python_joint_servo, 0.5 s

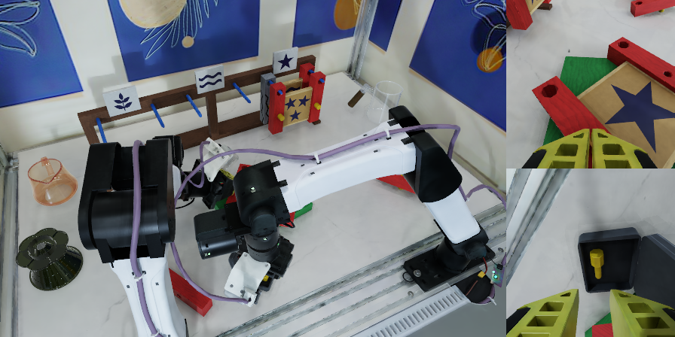R joints 78 128 111 -80 9 -50, 117 84 72, 13 -14 -98, 79 62 1, 21. L joints -17 102 50 5 52 42, 339 62 81, 16 -87 -46, -98 -19 0, 0. Camera -200 257 693, 65 -29 -70, -41 -91 0
right.servo_j([1.355, 2.226, 1.933, -1.389, 0.164, -0.869])
right.gripper.move(0.021)
left.servo_j([-0.294, 1.782, 0.867, 0.091, 0.906, 0.724])
left.gripper.move(0.000)

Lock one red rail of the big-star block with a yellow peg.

right.servo_j([1.341, 2.220, 1.837, -1.280, 0.158, -0.962])
right.gripper.move(0.022)
left.servo_j([-0.296, 1.742, 0.894, -0.003, 0.909, 0.737])
